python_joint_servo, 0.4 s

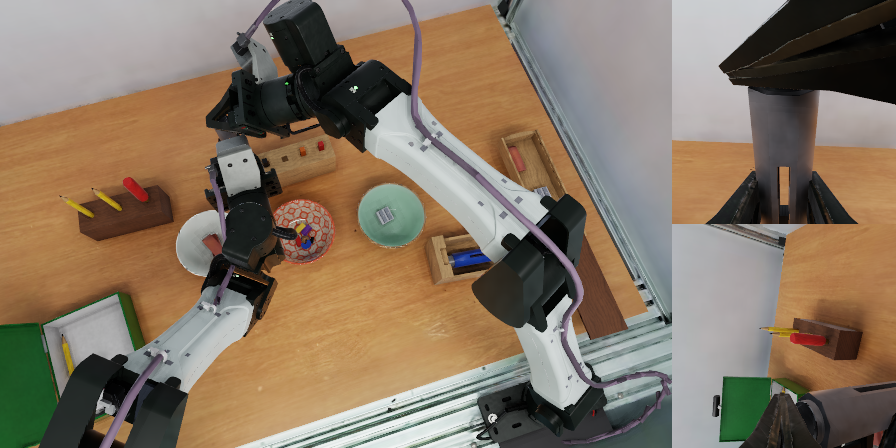R joints 27 132 130 -32 -39 49, 503 63 244, 29 85 -44, 14 -50 -86, 0. L joints -38 120 65 54 -40 -1, 498 55 181, 100 3 -1, 3 -100 2, 24. Camera 153 -3 759, 29 -9 -95, -29 -96 0
right.servo_j([0.467, 2.310, 2.263, -0.566, -0.681, 0.854])
right.gripper.move(0.000)
left.servo_j([-0.656, 2.090, 1.132, 0.951, -0.690, -0.026])
left.gripper.move(0.024)

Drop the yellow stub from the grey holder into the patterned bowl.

right.servo_j([0.456, 2.368, 2.293, -0.637, -0.637, 0.856])
left.servo_j([-0.645, 2.161, 1.155, 0.956, -0.644, -0.032])
left.gripper.move(0.012)
